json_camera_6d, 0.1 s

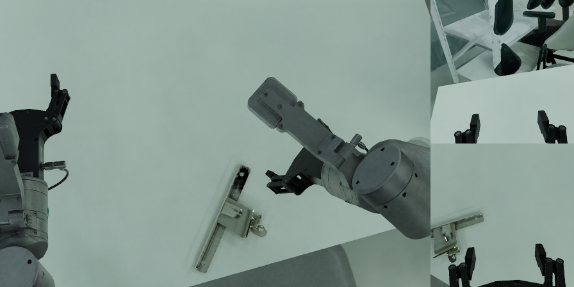R 104 15 901, -32 -14 94, 62 -78 9, 71. L -246 -70 870, -12 -88 45, 99 -12 3, 71. Camera 1022, 0 -20 -98
{"right": {"position": [0.104, 0.015, 0.901], "rotation": [-0.722, -0.608, -0.331, 0.616, -0.782, 0.093], "gripper": 0.071}, "left": {"position": [-0.246, -0.070, 0.870], "rotation": [-0.028, -0.453, -0.891, 0.992, -0.119, 0.029], "gripper": 0.071}}

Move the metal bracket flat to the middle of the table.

{"right": {"position": [0.094, 0.027, 0.900], "rotation": [-0.752, -0.580, -0.315, 0.584, -0.807, 0.092], "gripper": 0.071}, "left": {"position": [-0.246, -0.070, 0.870], "rotation": [-0.028, -0.453, -0.891, 0.992, -0.119, 0.029], "gripper": 0.071}}
